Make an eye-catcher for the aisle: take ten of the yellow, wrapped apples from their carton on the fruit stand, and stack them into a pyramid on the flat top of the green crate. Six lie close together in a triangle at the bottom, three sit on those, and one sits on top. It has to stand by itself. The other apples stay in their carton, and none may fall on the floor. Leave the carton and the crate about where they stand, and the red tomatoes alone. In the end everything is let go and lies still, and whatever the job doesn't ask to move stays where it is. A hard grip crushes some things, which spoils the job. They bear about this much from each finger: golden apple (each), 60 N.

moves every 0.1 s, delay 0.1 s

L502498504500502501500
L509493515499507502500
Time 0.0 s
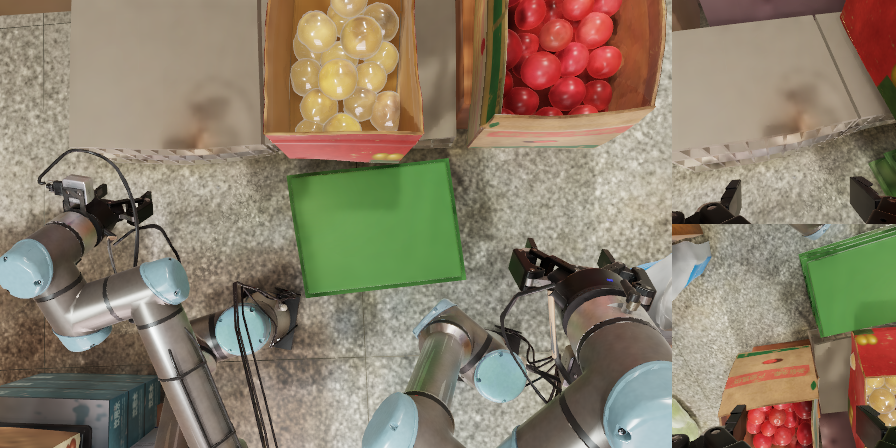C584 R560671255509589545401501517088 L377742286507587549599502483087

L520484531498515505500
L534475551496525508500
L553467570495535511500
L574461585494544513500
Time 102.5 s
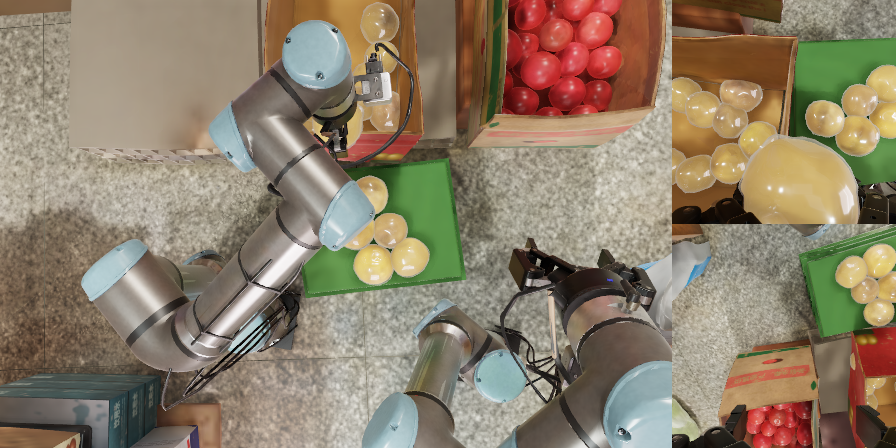C584 R560671255509589545401501517088 L484718307499600500510500400074

L515548423500489505490
L511560411500488505490
L504572404501486506490
L495582402502486506490
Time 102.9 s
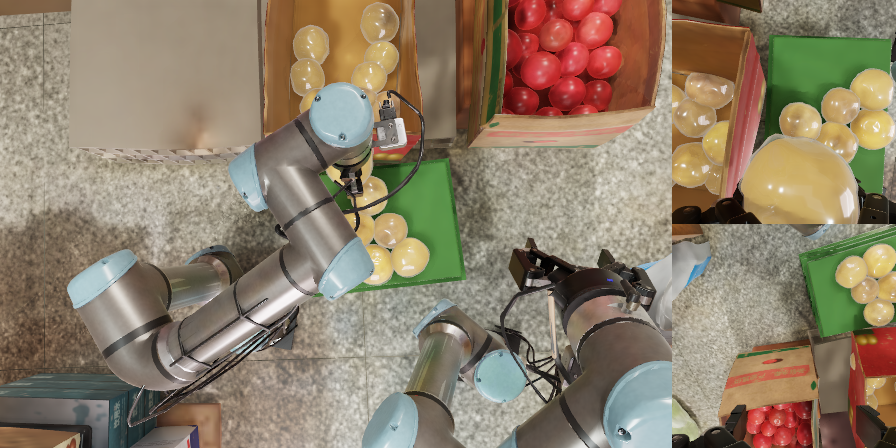C584 R560671255509589545401501517088 L487730288495600499518500402074

L486590404503485506490
L486571429503489505490
L481574435504489505490
L477575442504489504490
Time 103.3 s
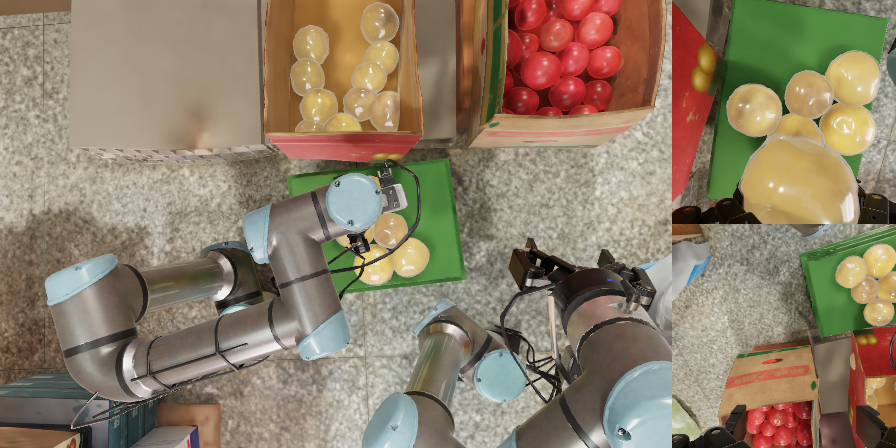C584 R560671255509589545401501517088 L485749267491600501529503404074

L473578445505489504490
L472577451505490503490
L474568460505491503490
L479552471504494502490
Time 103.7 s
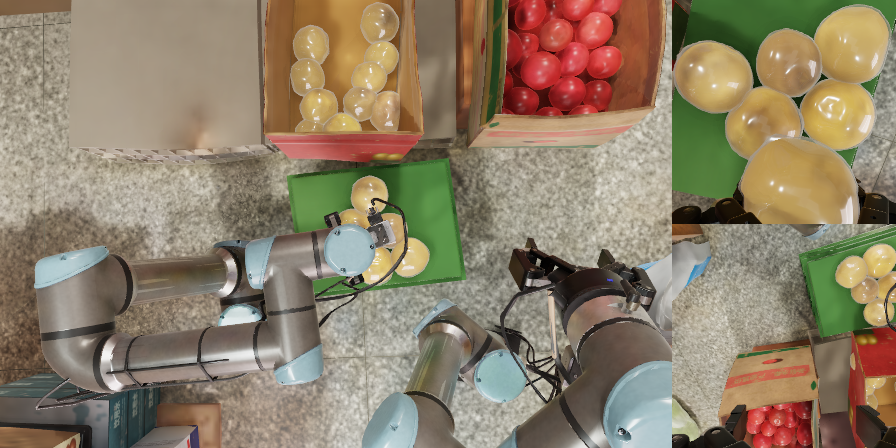C584 R560671255509589545401501517088 L479767254488599503537508407074

L486535482503496501490
L492520490
L496511495
L498505498
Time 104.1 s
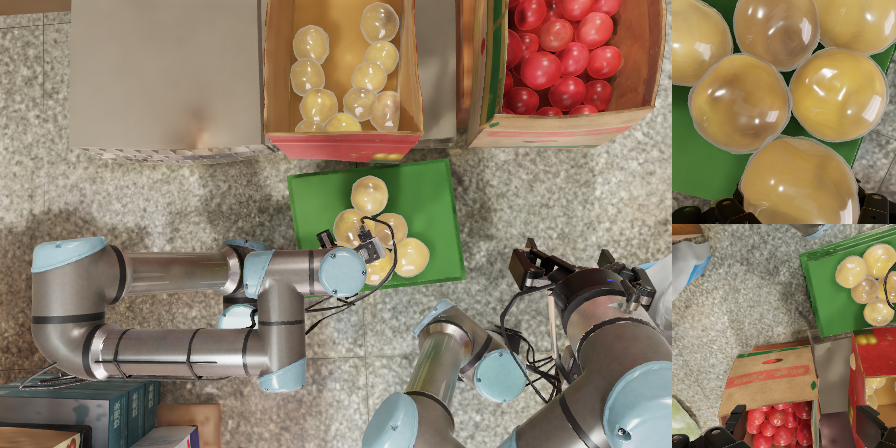C584 R560671255509589545401501517088 L476775250487599505540510409074

L499502499
hold
hold
hold
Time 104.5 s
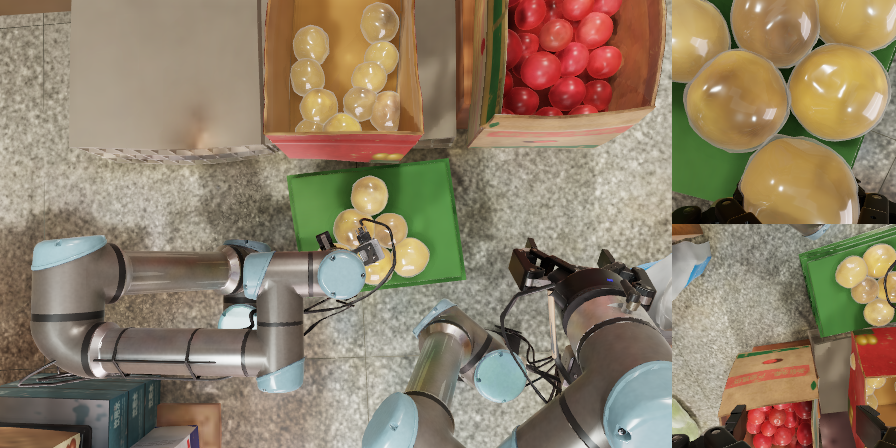C584 R560671255509589545401501517088 L475776250487599505540510409074

hold
L500506501
L499512501
L499518501
L499519501
L499519500
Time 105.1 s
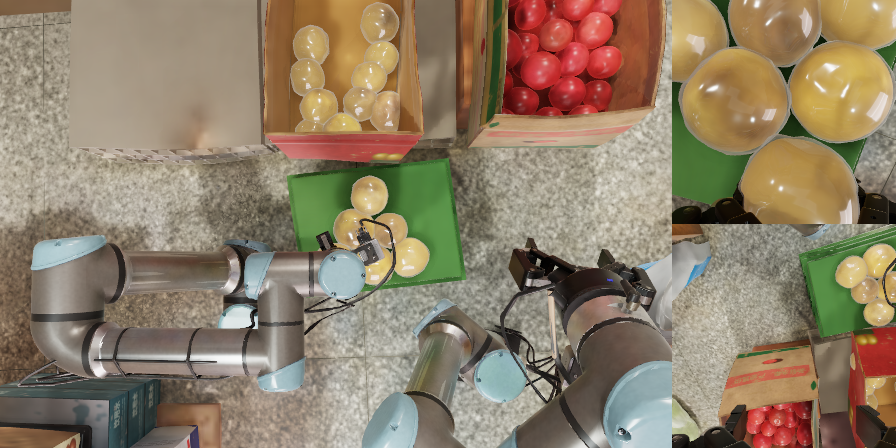C584 R560671255509589545401501517088 L475779250487599506540511409074

L500517500
L502513501
L505509503
L504505503
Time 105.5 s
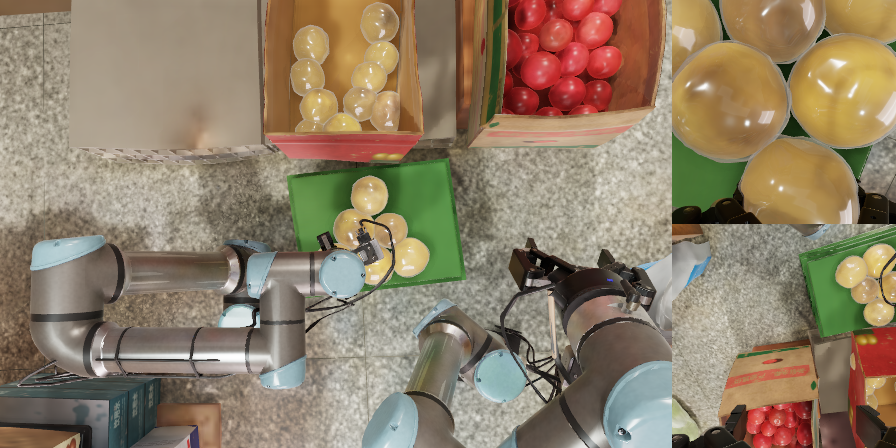C584 R560671255509589545401501517088 L475782250487599506540511409074

L504503502
L502502501500500501514
L501502501500500501514
L501501500500500501514
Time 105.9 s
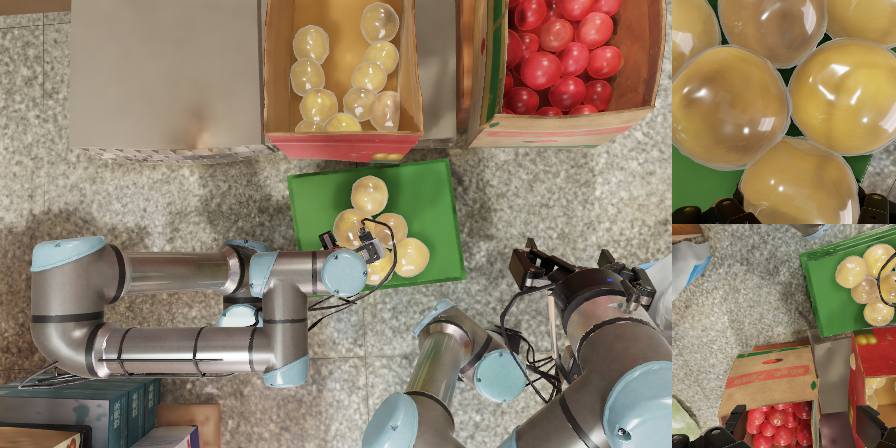C584 R560671255509589545401501517088 L476783250486599506540511409074

L501501500500500500514
L501496500499500500512
L502491500
L502485499
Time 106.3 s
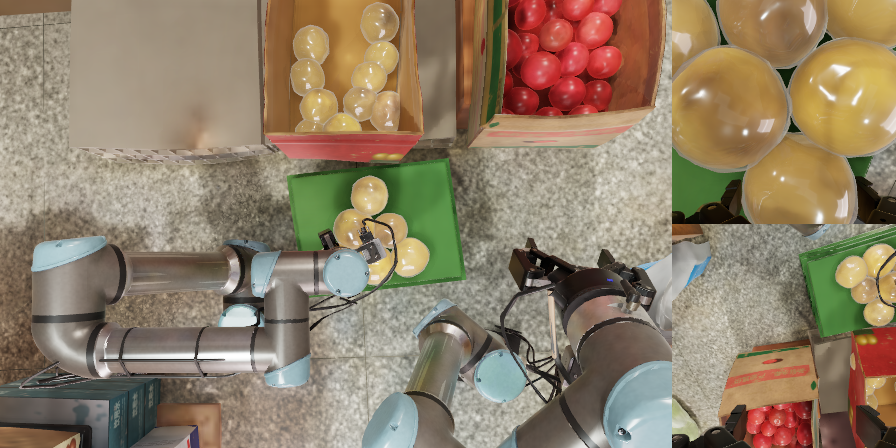C584 R560671255509589545401501517088 L476783251486599506540511409087

L503481499
L503478498
L502481499
L503480499
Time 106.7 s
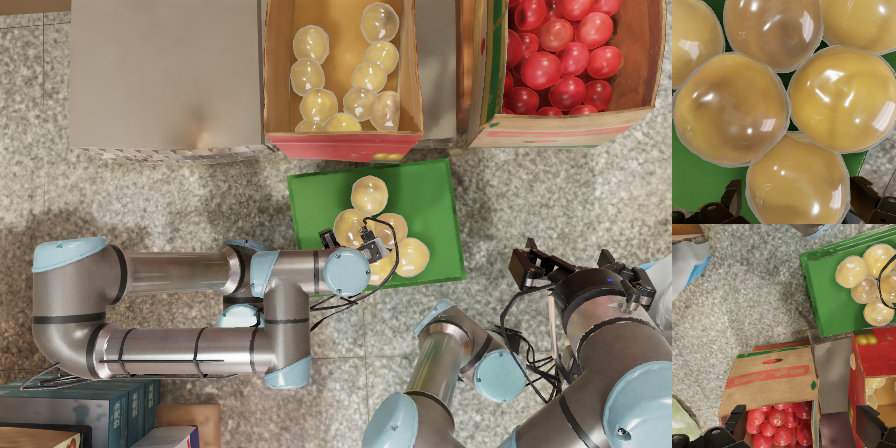C584 R560671255509589545401501517088 L477779250486599505540510409087

L503479498
L503478498
L503476498
L502482498
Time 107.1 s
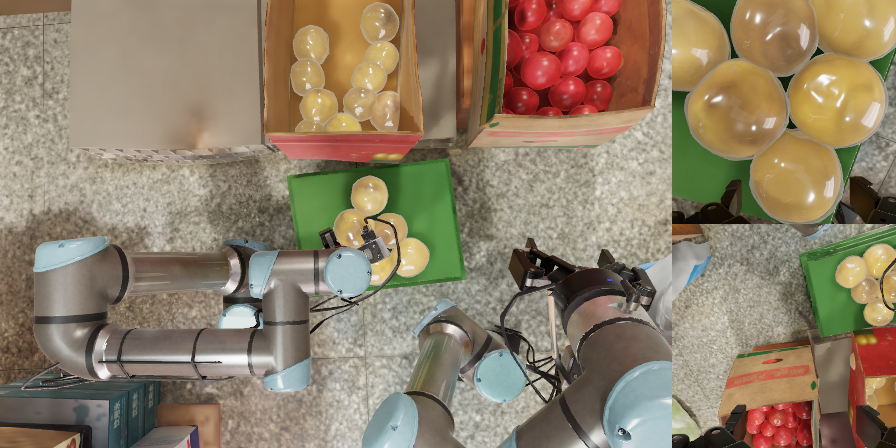C584 R560671255509589545401501517088 L477774250486599505540510409087

L502487498
L501492499
L501496499
L500498499
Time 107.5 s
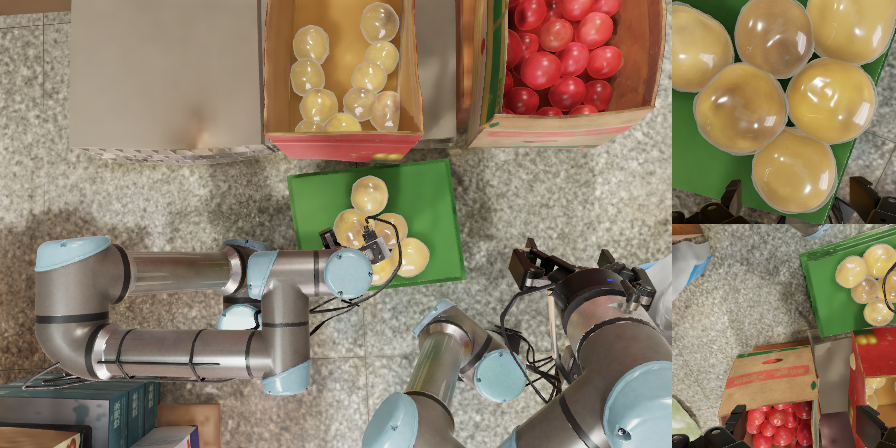C584 R560671255509589545401501517088 L478771250486599505540510409087

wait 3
L506493504500500498500
L521476517499500493500
L541451539499500486500
L560423569501500478500
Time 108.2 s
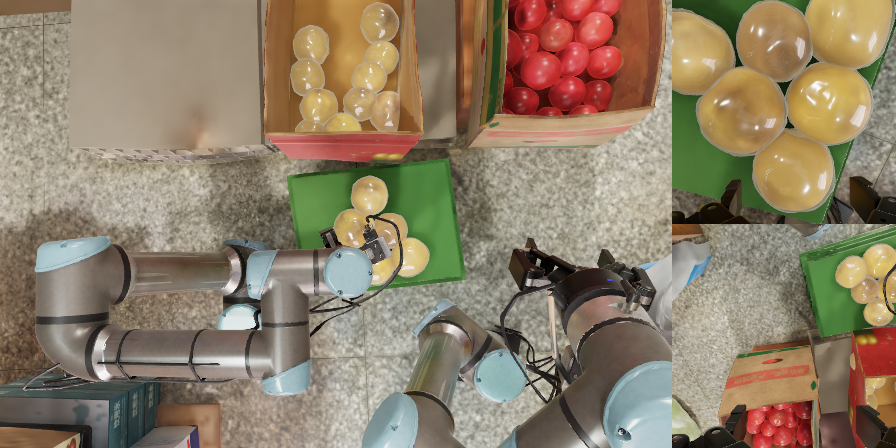C584 R560671255509589545401501517088 L480767252489599504541508409087

L552432563501500481500
L557413591505501476500
L540434573505501482500
L539417601509501479500
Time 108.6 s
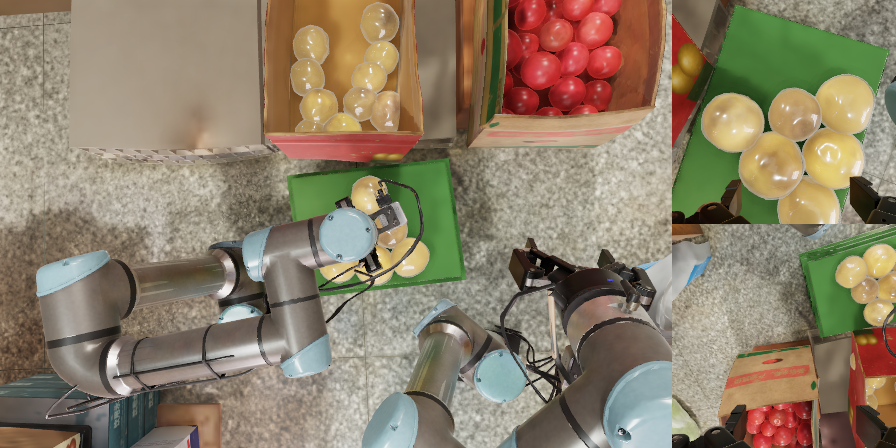C584 R560671255509589545401501517088 L494749269507600505541502409087

L527436581508500484500
L522420607513500481500
L514439584511500486500
L506429602514500485500
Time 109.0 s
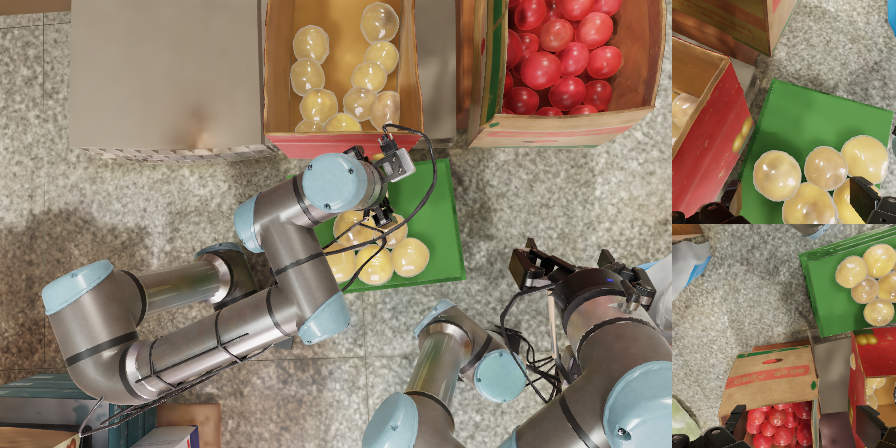C584 R560671255509589545401501517088 L502732290522597513541503409087

L497428605516500487500
L495444585513500490500
L492454571512500492500
L493471546508500495500
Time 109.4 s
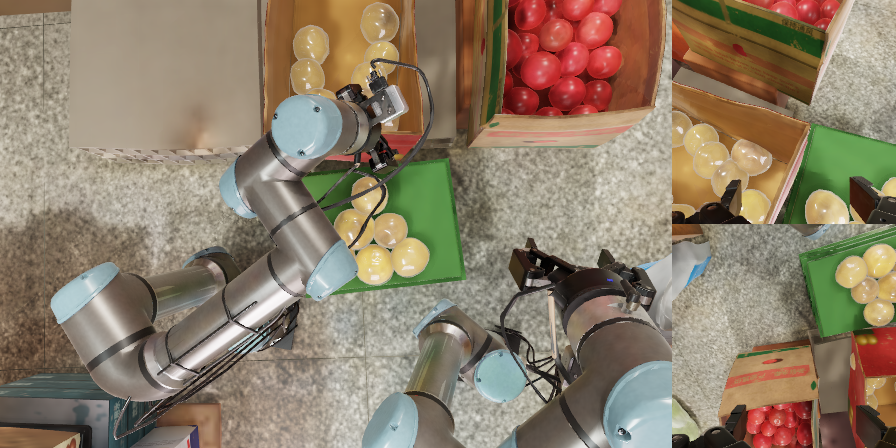C584 R560671255509589545401501517088 L502716312532592524542509410087

L495483528505500497500
L497491515
L499496508
L499498504
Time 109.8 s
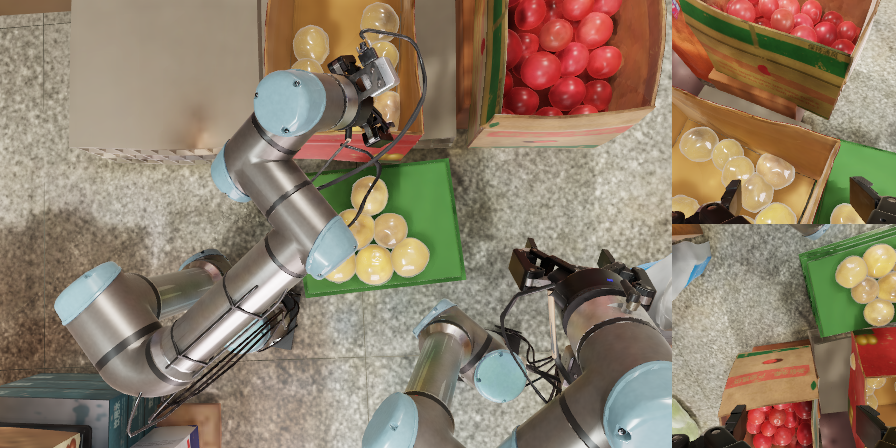C584 R560671255509589545401501517088 L501712319534590527542511410087

L500500502
hold
hold
hold
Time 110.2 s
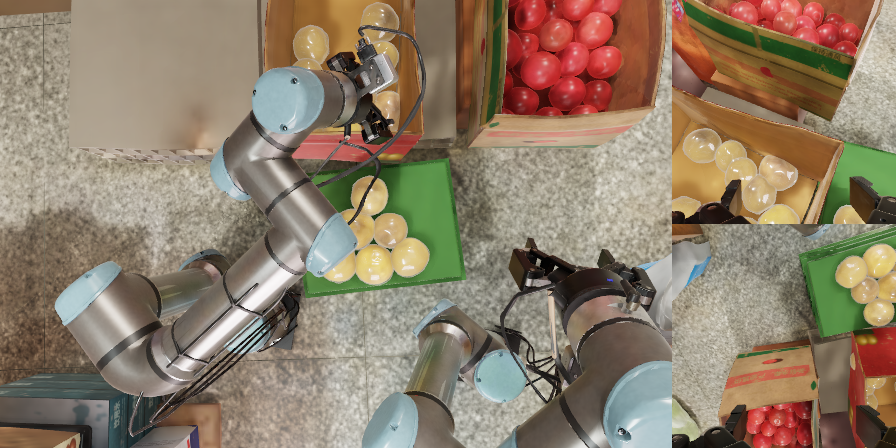C584 R560671255509589545401501517088 L501712319534590528542512410087

hold
L501507503498499501500
L504524515492499504500
L505549532483498507500
L504577551473496509500
L499602567464494509500
L497586557469495507500
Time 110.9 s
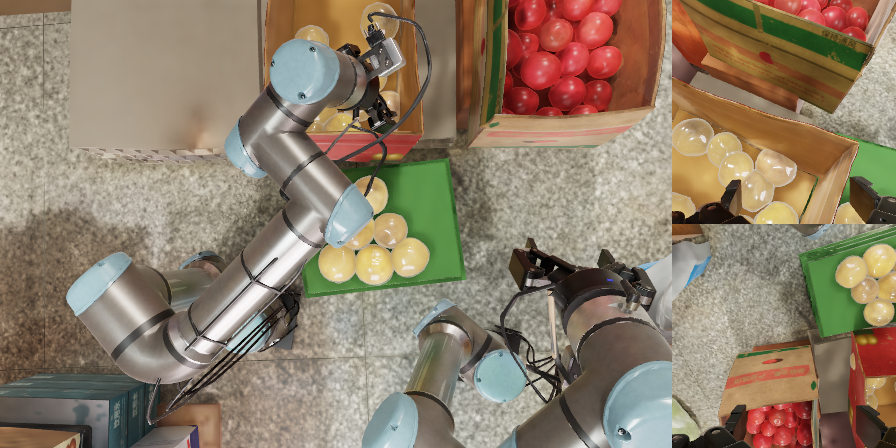C584 R560671255509589545401501517088 L502725328528595514544500410087

L489598563465492504500
L480604566462490502500
L482583553470492501500
L476587554469490499500
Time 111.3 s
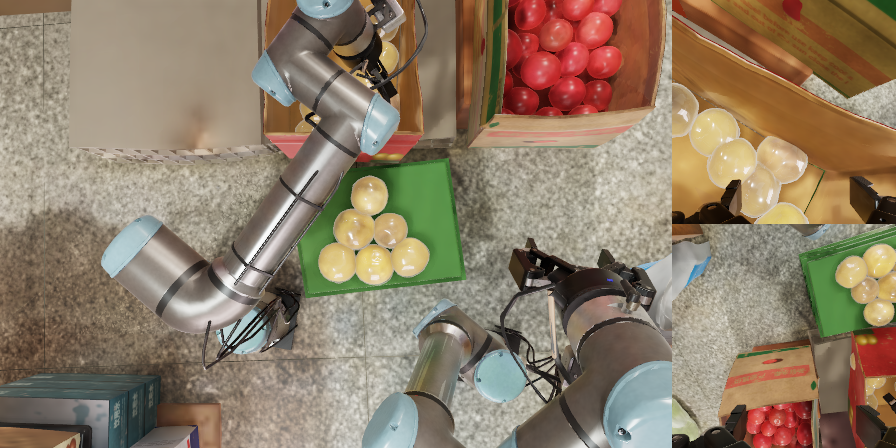C584 R560671255509589545401501517088 L500749343524596487550476417087

L474580548472490497500
L477567540476491497500
L482548528483493497500
L488529518489495498500
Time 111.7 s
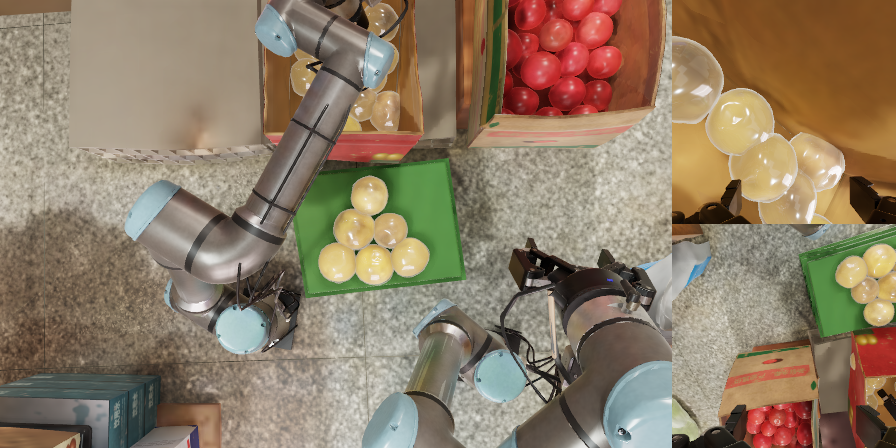C584 R560671255509589545401501517088 L494767354527591469555459428087

L493515510494497499500
L497507505497499500500
L499503502
hold
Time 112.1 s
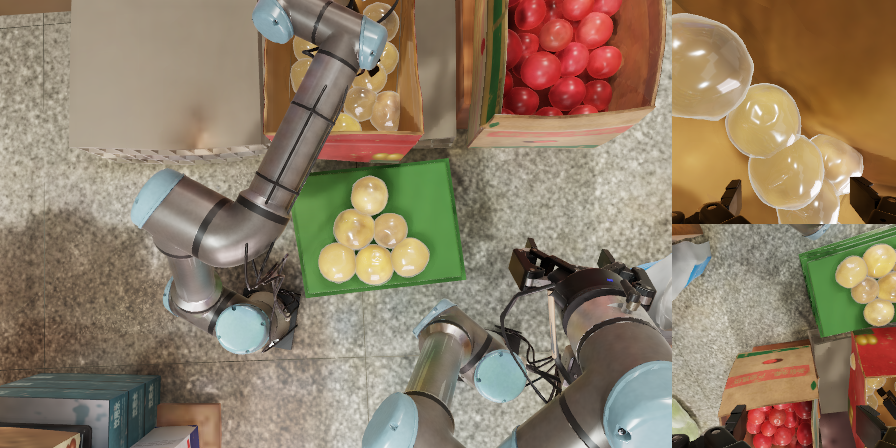C584 R560671255509589545401501517088 L493770356528589465556455431087

hold
hold
hold
hold
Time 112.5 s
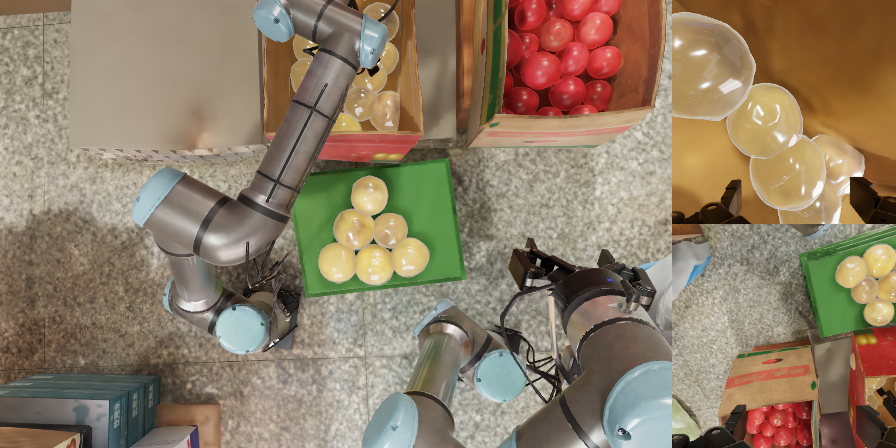C584 R560671255509589545401501517088 L493770356528589464556454431087

L501505498
L503511496
L505516494
L506519493
L507519492
L507520491
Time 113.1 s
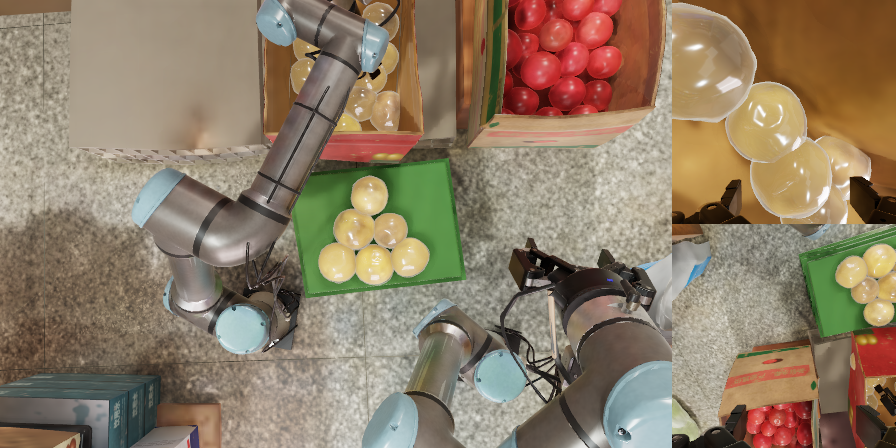C584 R560671255509589545401501517088 L494775355528589464556454431087

L507520491
L506518492
L506516493
L505514493
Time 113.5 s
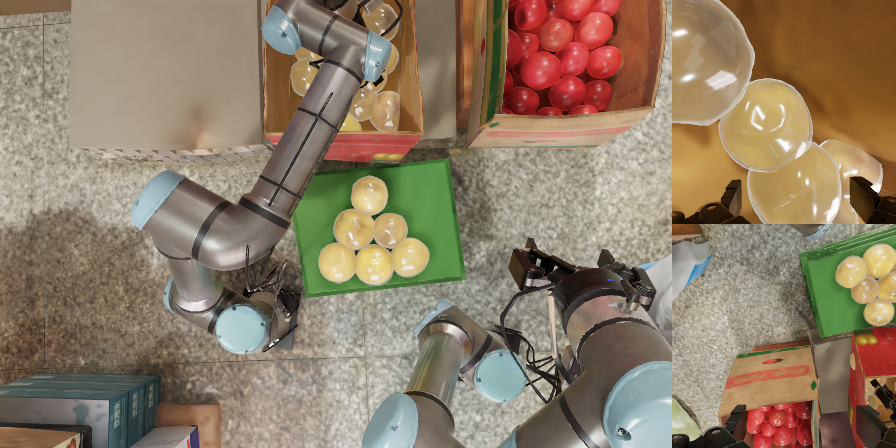C584 R560671255509589545401501517088 L495780353528589464556454431087

L504510495
L503506496
L502502497501500499460
L501500498501500499460
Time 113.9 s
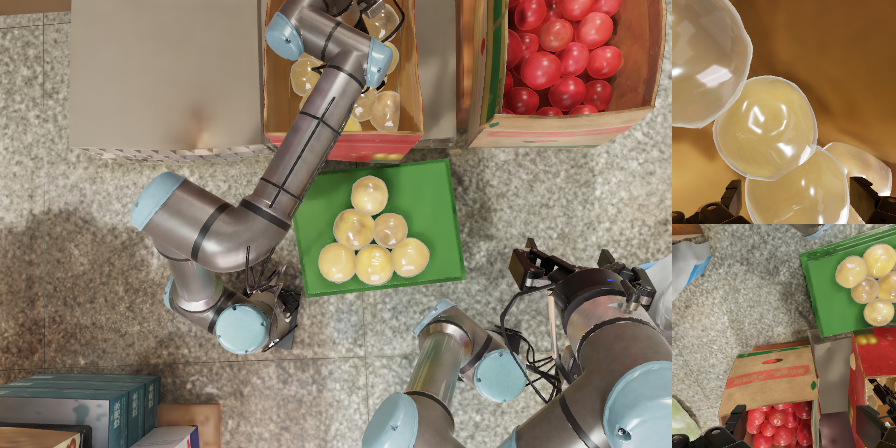C584 R560671255509589545401501517088 L496782352528589464556454431087

L500499499501500499460
L500498499
L500498500500500500460
L500498500500500500460
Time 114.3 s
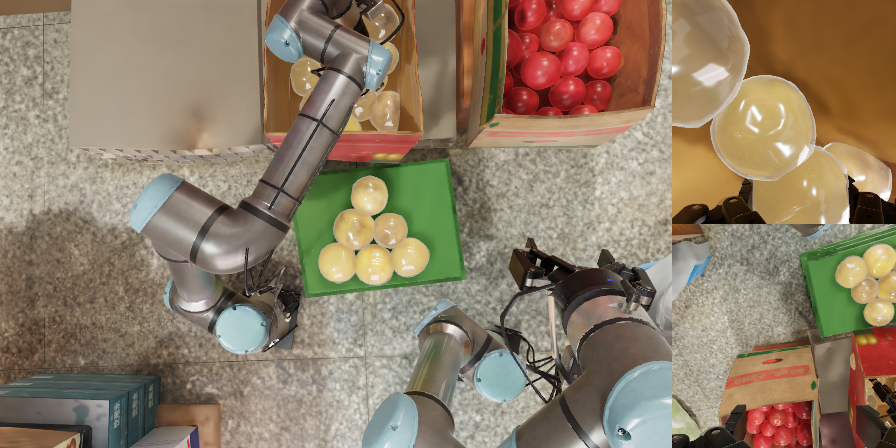C584 R560671255509589545401501517088 L496782352529589465556455431067

L498493502500500500460
L497488504500500500460
L495483507
L493481508
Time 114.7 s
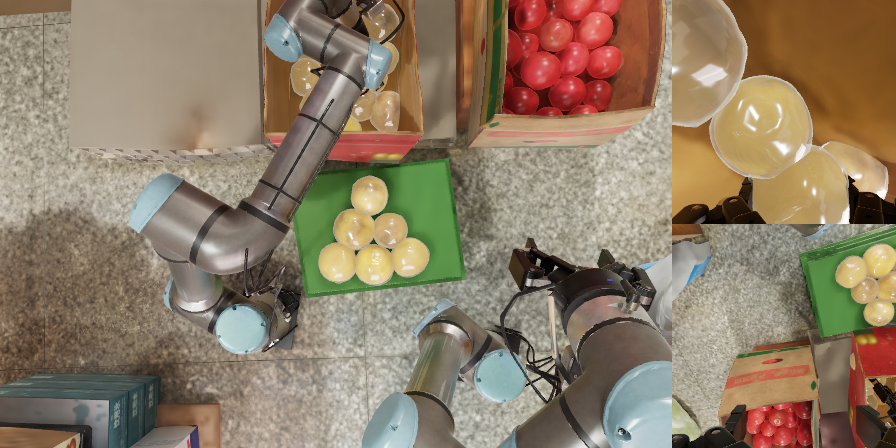C584 R560671255509589545401501517088 L496780352529589465556455431067

L492480510
L492481510
L492481510
L492481510
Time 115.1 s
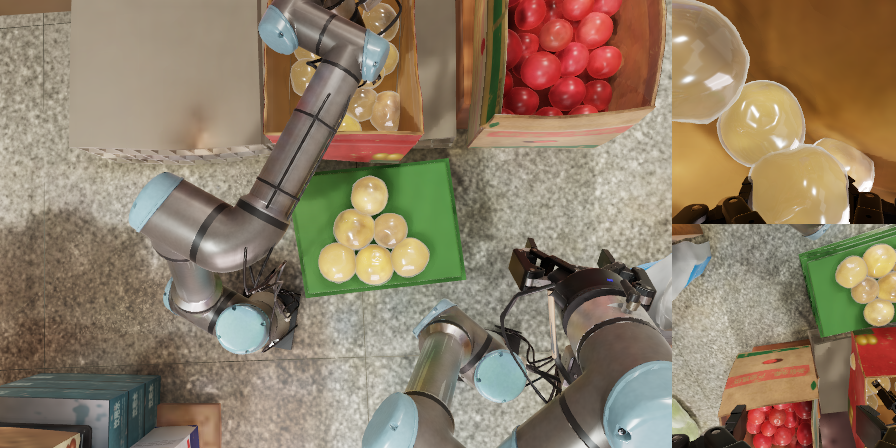C584 R560671255509589545401501517088 L494775354529589465556455431067

L493486508
L495491506
L497496504
L498500503
